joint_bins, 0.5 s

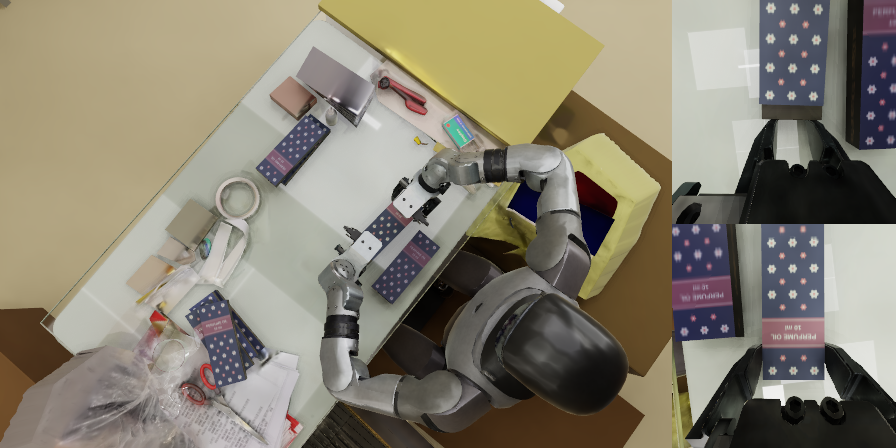R joints -44 -56 61 6 23 20 43, 245 -127 17, 5 46 -89, 99 -11 -1, 61. L joints -57 37 -68 10 -13 34 -50, 259 31 12, -5 -39 -92, -100 10 1, 30. Camera 239 115 1131, 9 -10 -99, -78 -63 -1

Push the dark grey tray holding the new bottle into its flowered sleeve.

128 128 128 128 128 128 128 182 127 119 128 128 129 136 131 93
